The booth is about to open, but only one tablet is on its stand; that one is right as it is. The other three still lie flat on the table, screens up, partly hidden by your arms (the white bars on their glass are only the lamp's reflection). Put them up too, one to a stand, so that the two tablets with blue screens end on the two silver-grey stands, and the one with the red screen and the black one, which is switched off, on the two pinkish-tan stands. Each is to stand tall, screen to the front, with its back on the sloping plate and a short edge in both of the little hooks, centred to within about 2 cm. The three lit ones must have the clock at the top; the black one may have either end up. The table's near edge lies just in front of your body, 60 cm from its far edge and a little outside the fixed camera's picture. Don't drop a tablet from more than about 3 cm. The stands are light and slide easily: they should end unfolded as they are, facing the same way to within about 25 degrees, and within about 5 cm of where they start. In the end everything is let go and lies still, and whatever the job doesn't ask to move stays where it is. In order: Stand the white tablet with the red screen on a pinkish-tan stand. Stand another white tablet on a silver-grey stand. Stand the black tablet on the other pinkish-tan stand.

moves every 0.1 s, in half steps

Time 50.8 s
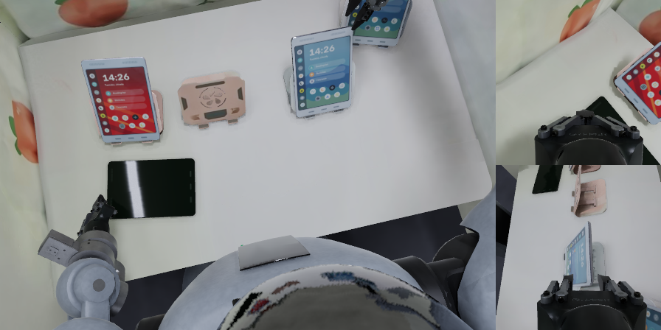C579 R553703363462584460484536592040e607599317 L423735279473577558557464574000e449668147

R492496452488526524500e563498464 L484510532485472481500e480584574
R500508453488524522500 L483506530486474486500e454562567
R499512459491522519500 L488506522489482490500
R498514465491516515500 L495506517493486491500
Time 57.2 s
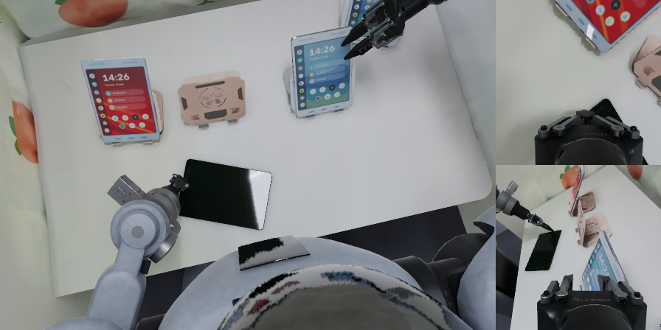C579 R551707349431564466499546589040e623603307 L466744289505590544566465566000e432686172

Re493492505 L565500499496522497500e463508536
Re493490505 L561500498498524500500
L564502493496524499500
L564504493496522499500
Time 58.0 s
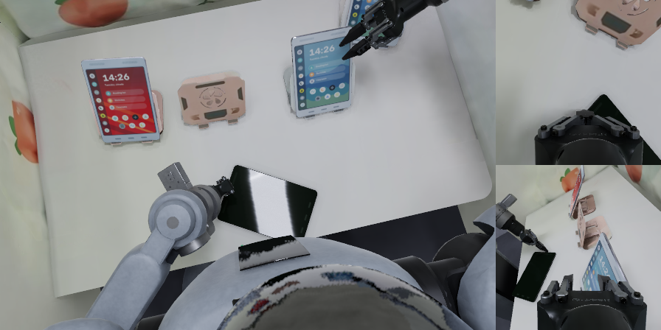C579 R549707348429562467499546589040e623603307 L493744286520591536584465542000e424691189

R476522447491510517500 L563504488496522499500e485510554
R468524438488512522500 L559504490498520500500e475508563
R479518454491508515500 L532504493500514502500
R479520454491508515500 L526504492498510502500
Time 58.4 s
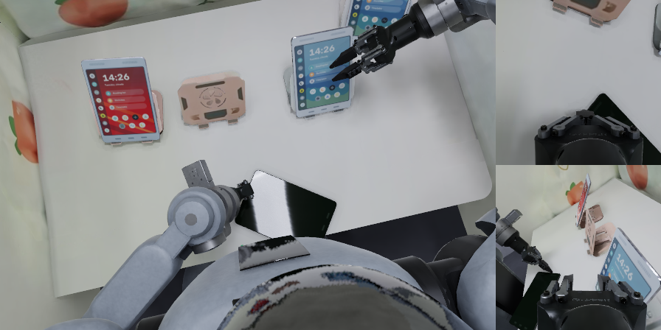C579 R544711339420551469499551586040e628609304 L502744284524592532588466532000e422692197

R470518448492512521500 L528502492498512502500e484502546
R476526439491512519500 L532502493498512500500e475498553
R474520439488512520500 L519504497498510502500
R470518438488514522500 L519504495498508500500
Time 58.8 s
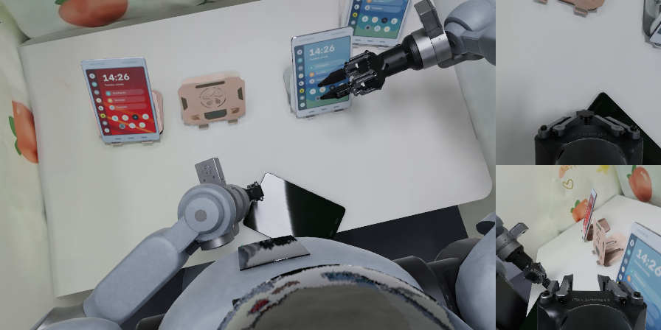C579 R538715329410537475499555583040e632615300 L508744283527592528590466526000e420693205

R478522439489512518500e520544477 L517502495e484496534
R478516437489512518500e521544473 L506494499e473490538
R474512437488516522500 L493488503
R480512440489512518500 L493486505
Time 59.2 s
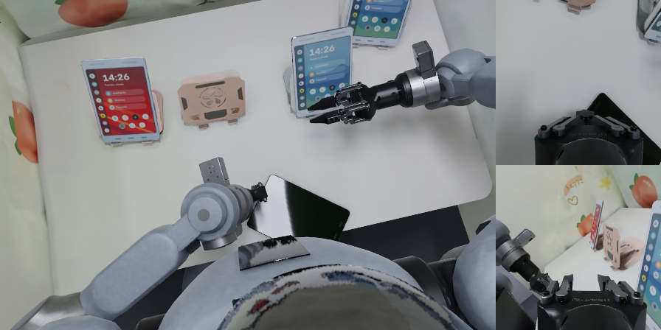C579 R534718317404522482499561579040e635623296 L510743283528592528591465524000e417692210

R482512436487514516500 L500488522501494496500
R480506436486518520500 L507488544504486488500e490496521
R486508439485512516500 L505492541504486490500e488494520
R488506439484514513500 L501496545502484488500
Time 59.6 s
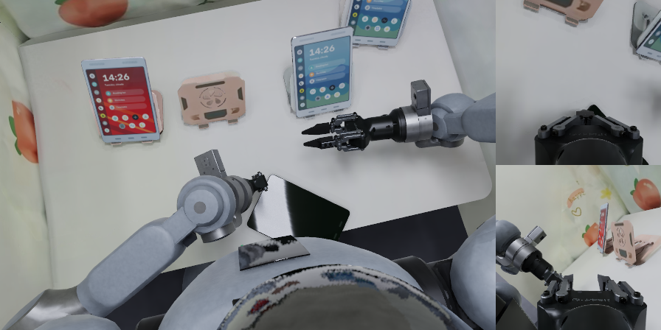C579 R530719307401509491500567574040e636630293 L511740289532589532586458531000e416691212

R484502437483520517500e516544466 L508490560503476480500
R492504442486514514500e516538466 L498494548502480486500
R494502448484516513500 L497494542500480486500
R493498444481522517500 L497490554501474482500
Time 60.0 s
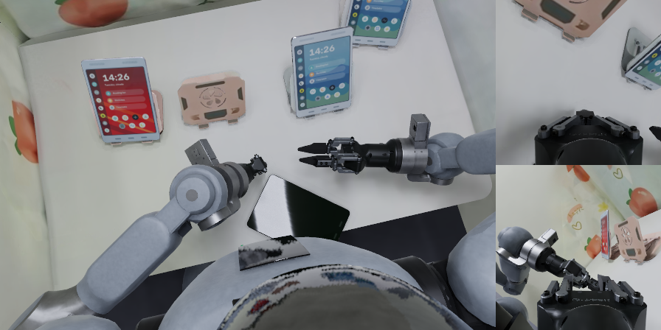C579 R528719297400498504501575566040e638637288 L512737299538584539574447542000e418692210

R497506422475522518500 L490490559501468480500
R498506427474522520500e508560453 L487492555502468478500
R503506436475522518500e510562443 L480494549502468478500
R510510443475524516500 L472496546503466480500
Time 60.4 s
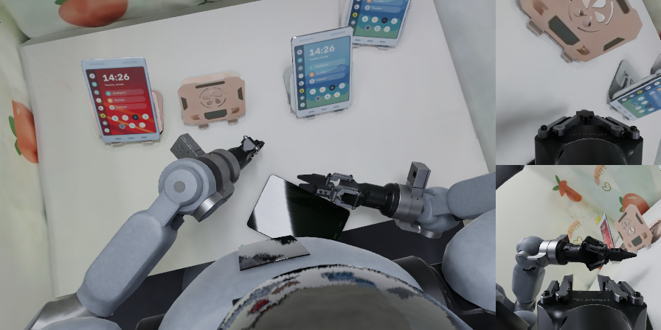C579 R528720284403487522501585552040e639648280 L509735310541577550553436555000e420693205

R511512445475524516500 L467498537503466482500
R511514445473522516500e502554438 L464500532505466483500
R515516446473522514500e507548424 L455500525507466483500
R520518453473526514500 L448502518509466483500
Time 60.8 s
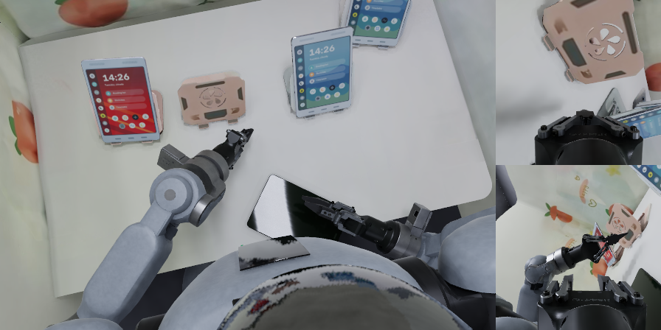C579 R531722275411483542499593536040e639658269 L502733316537568563529427562000e423692195

R520520453474526512500 L435500503510468488500
R520520451474524510500 L424498491514468490500e511470411
R514512466485514506500e509514435 L449498491509480495500e510480439
R513510472488512502500e513504433 L457498479508488499500
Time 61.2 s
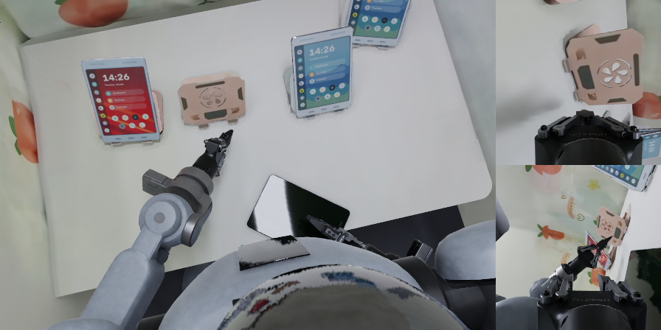C579 R534725267418485556497597522040e639664257 L491733315529560574514421559000e424687181

R521514481486518500500 L444486472514488502500
R522514467482518501500 L434492458512486504500
R510508477489510502500 L459492477508492501500
R510508477490510500500e508498442 L462492471507496505500
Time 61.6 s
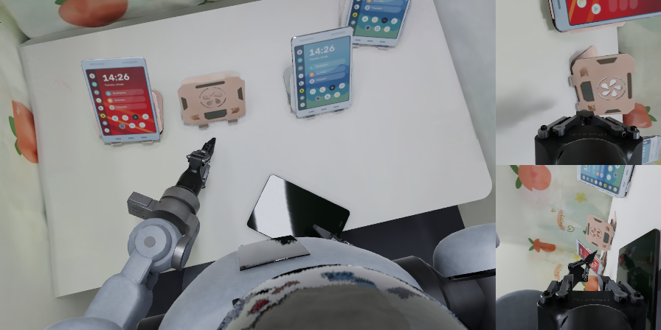C579 R537728262425490565498599513040e640665249 L482731309523554581511416553000e421679170

R518512477486516500500e508494428 L452486459511494508500
R524516464482520499500 L446486448512494510500e484436438
R514508476490512500500 L465492468507498505500
R512510478490512498500 L465492466507500507500
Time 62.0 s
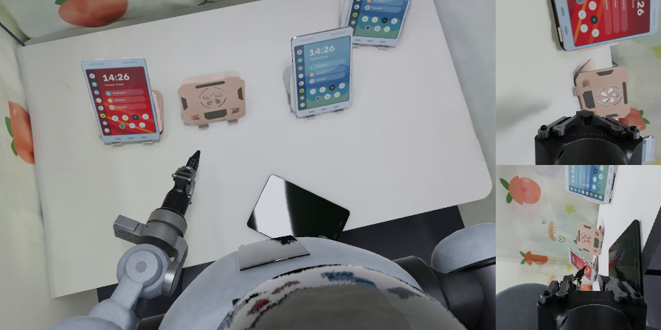C579 R541731258432497573500600504040e640664238 L474729300518549585514413547000e418668161

R518516477487516494500e504486438 L456482458510500512500
R518516463483516495500e505480424 L453486443510498514500
R516508476488512496500 L471490467507498507500
R514510480488512496500 L474492463505500509500
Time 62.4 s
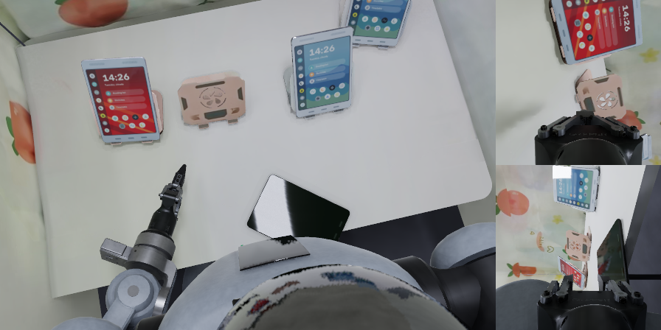C579 R544734252439507579504600495040e641662228 L467726292515545588519411542000e414657155

R518514477487516494500 L461482453508502513500
R518516466483516493500e499478435 L457484440508502515500
R510508477488510496500e500474441 L474490463505502509500e495454479
R513508484491510494500 L476490461505502509500e497452479
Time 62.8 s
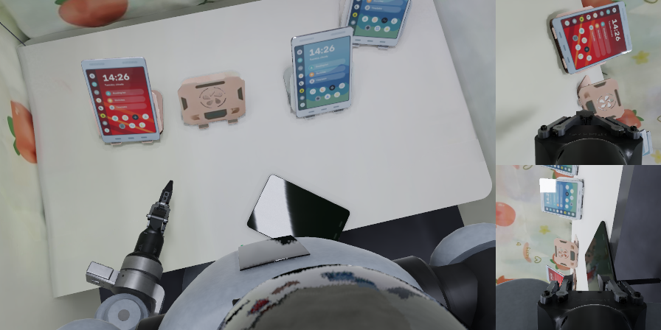C579 R547737248447517583508599485040e640659219 L461723282512541590527411537000e411645151

R513512482489512492500 L463480453508502515500
R513516474485514491500e494478450 L460484438507504517500
R507508483491508494500e496476451 L476488463504504511500
R508504489495506495500 L474492461502504511500
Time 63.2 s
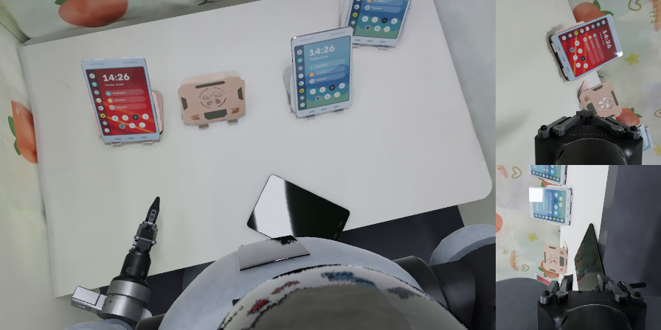C579 R549739244454525585511597477040e640655211 L455719273511538592536412532000e409633148

R510506491493506495500 L464482451506504515500
R506508487491508494500 L460484438507506517500
R503504492494504497500e493478458 L472494461504504511500
Re491474456 L473496465500504510500e508464489
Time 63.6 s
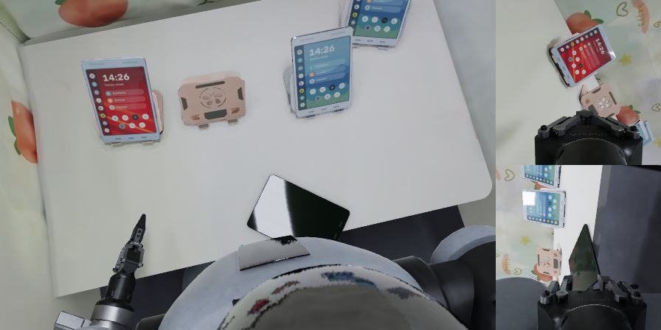C579 R550741242457530585513595473040e639653207 L450716264511535593544414527000e408623146

R508500501 L471488465504504511500e512458488
L470490462502504511500
Re492486472 L473494469502502511500
Re490482466 L483496479501502506500e516482489
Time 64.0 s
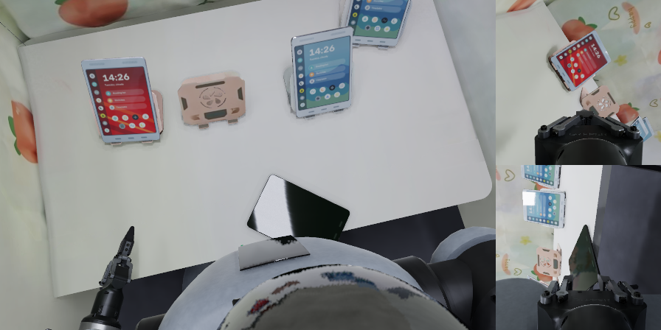C579 R550741242457530585513595473040e638650202 L445714257511533594550417524000e410616145

R504500499 L485498483501502504500
L484496485501502506500
Re490488474 L484498485501502506500
Re487482467 L488498488e520490487
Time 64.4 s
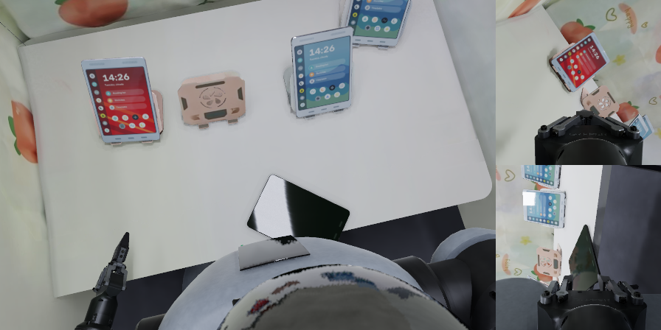C579 R550740242457530585513595473040e637648198 L443713254512533594552418522000e412613143

R504502501 L486500487501502504500e527492482
L486498487
L486498487499502504500
Re490488478 L491500492
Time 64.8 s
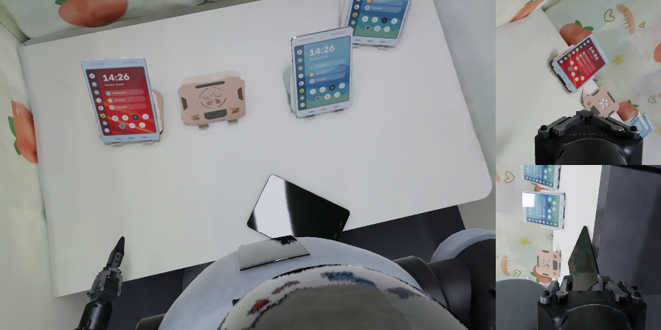C579 R550741242457530585513595473040e636647196 L441712252512532594554419521000e415611141

Re490488478 L494502497e516502490
R506500499 Le516504490
L496500501
hold
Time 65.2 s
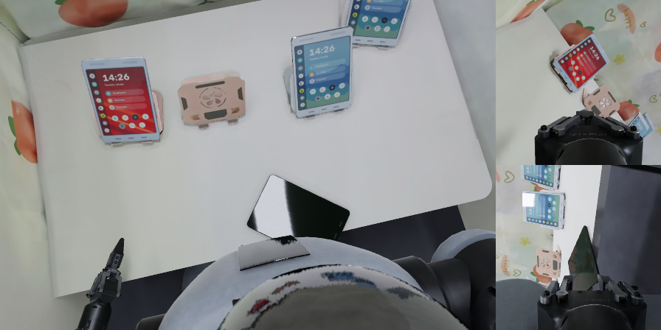C579 R550741242458531585513595473040e635645193 L441712252512533594554419521000e417611140

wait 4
R503500494500504500500
R506498489500506502500
R494502485500506500500
R482504489500506498500e462494449
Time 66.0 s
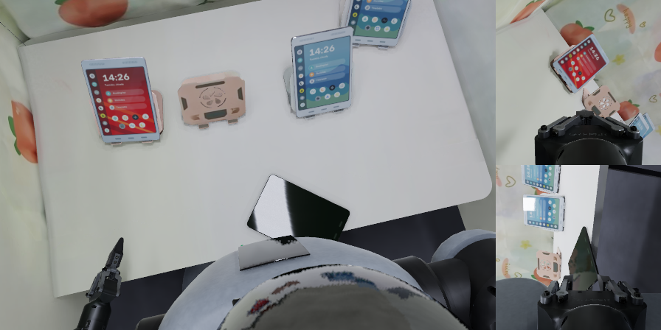C579 R549740240460530587512595473040e632646190 L441712252512533594554419521000e417611140

R483520493510504504500e441516441
R502542498517504507500
R502552514519502505500
R493546527517502507500
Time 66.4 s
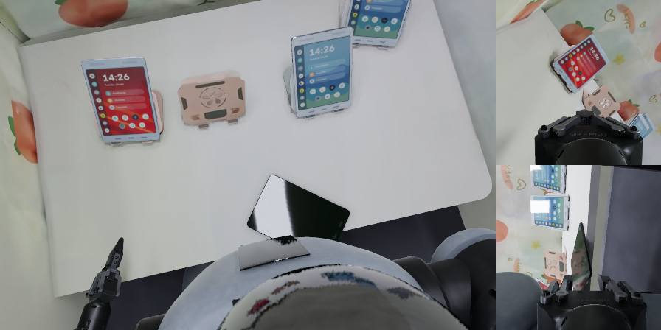C579 R547746241461518590506598483040e621653183 L441712252512533594554419521000e417611140

R493526519510500504500e460536487
R492514521512500502500e464526486
R492506523513502504500
R489506529513502506500
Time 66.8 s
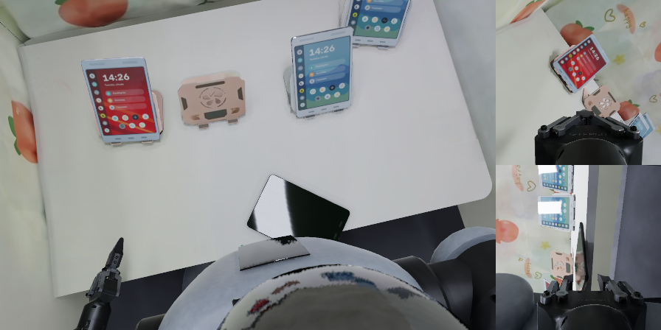C579 R546748246460508591502600492040e614660182 L441712252512533594554419521000e417611140

R492504523512500504500
R493502517508500503488
R493502515506500503488e477512492
R491502515506500503492e475510490
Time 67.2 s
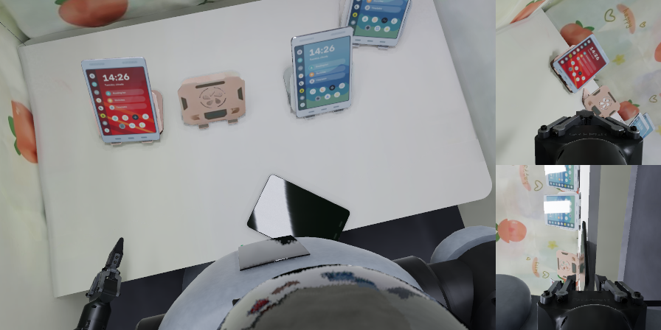C579 R544748249460502592500600498030e611664182 L441712252512533594554419521000e417611140

R497504516
R496502513506500501500
R494502509
R497502506502500500471
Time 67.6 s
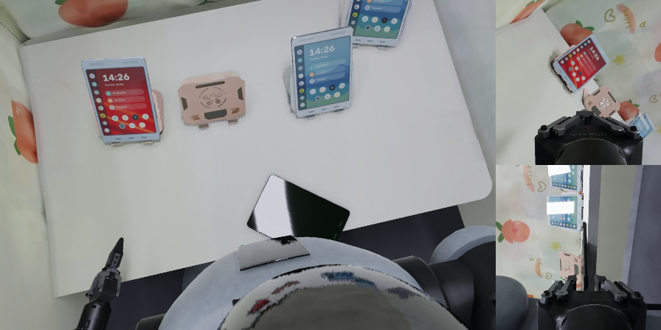C579 R543749251460499592499600500024e609666182 L441712252512533594554419521000e417611140

R498500502500500500471
R498500502500500500482
R498500500500500500494
R498500500500500500494
R498500500500500500494
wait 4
R500494500
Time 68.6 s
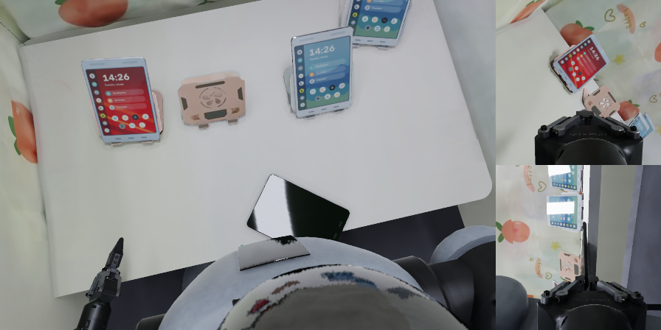C579 R543749251460499592499600500007e609666182 L441712252512533594554419521000e417611140

R500486500
R498476510502494498494
R496470522504488499494
R493456539509482497494
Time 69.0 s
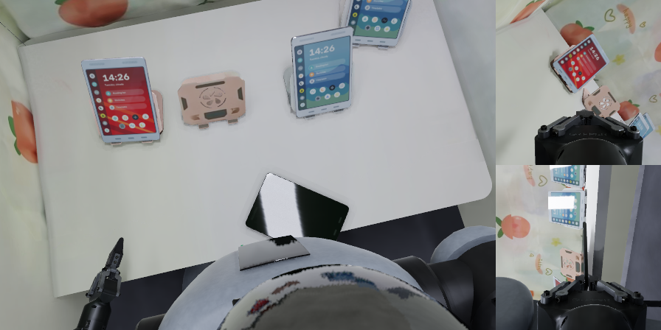C579 R543745254455500589501600501007e614663184 L441712252512533594554419521000e417611140

R488446549511476496494e553474523
R477438563513470492494e561474537
R475434575516468490494
R469438574517468493494
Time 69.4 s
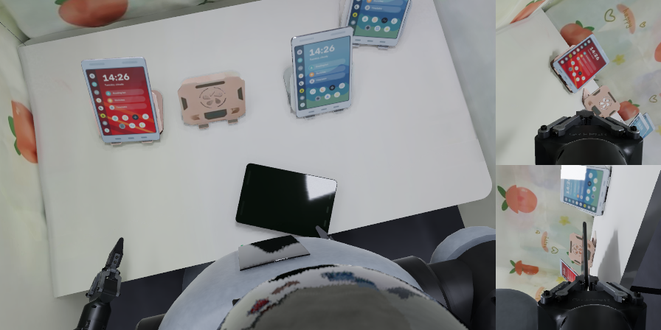C579 R538736265437497578507599509007e626658192 L441712252512533594554419521000e417611140

R466448567515470494494
R470458556511476496494
R468460556513478494494
R462462556513474494494
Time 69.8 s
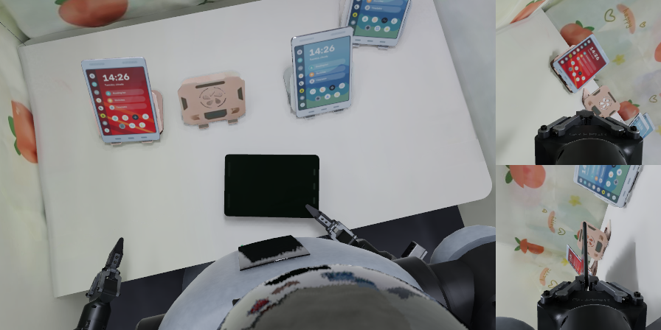C579 R532730275424496564510598517007e635657203 L441712252512533594554419521000e417611140

R466462557513476494494
R466464557513478494494e519506546
R460466556511476494494e514510547
R464466557513478494494
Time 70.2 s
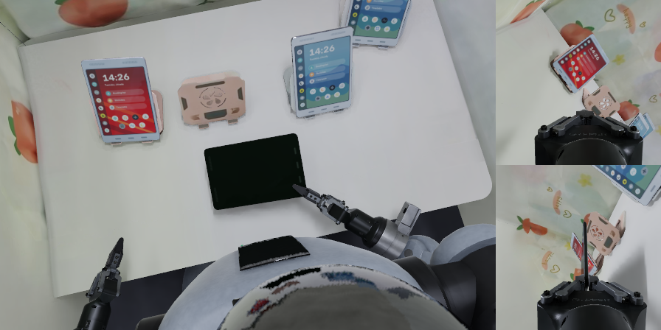C579 R525725285414497550512596525007e639659214 L441712252512533594554419521000e417611140

R464464559513476492494
R460466558513474492494
R464466555513478494494
R464468555513478494494
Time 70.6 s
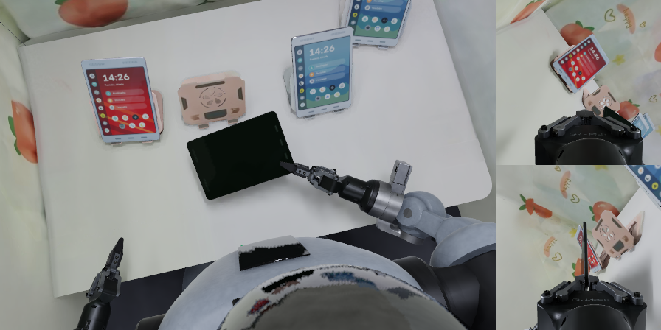C579 R518721295406500535513593534007e640662225 L441712252512533594554419521000e417611140

R458470554513474492494
R465470553513480494494
R465470553513478492494
R461474552514472490494
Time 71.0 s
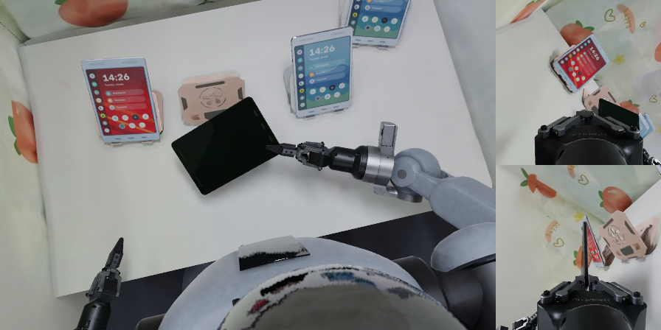C579 R510718304402506517513589544007e639666237 L441712252512533594554419521000e417611140

R471472554513480494494e481530554
R469472554515480494494e476528559
R463474553516474490494
R474470548513482494494
